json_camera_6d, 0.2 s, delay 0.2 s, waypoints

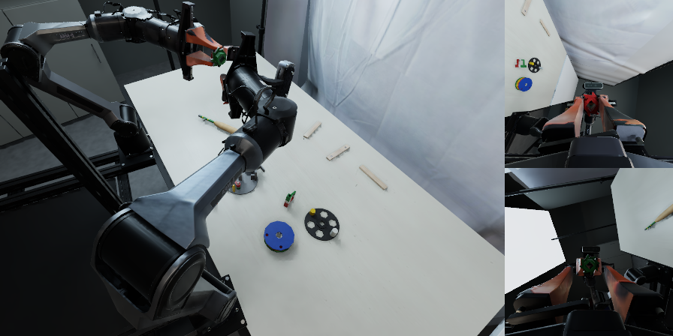R -49 -217 523, -39 -67 63, -20 73 65, 51. L -85 -255 555, 88 43 -22, 18 -71 -68, 23. Camera 688, 1 -61 -79
{"right": {"position": [-0.049, -0.217, 0.523], "rotation": [0.897, -0.129, 0.423, -0.201, 0.732, 0.651], "gripper": 0.051}, "left": {"position": [-0.085, -0.255, 0.555], "rotation": [0.445, -0.554, 0.704, 0.183, -0.713, -0.677], "gripper": 0.023}}

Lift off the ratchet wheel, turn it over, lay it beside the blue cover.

{"right": {"position": [-0.048, -0.218, 0.525], "rotation": [0.894, -0.134, 0.428, -0.200, 0.735, 0.648], "gripper": 0.051}, "left": {"position": [-0.083, -0.255, 0.557], "rotation": [0.439, -0.549, 0.711, 0.182, -0.721, -0.669], "gripper": 0.000}}
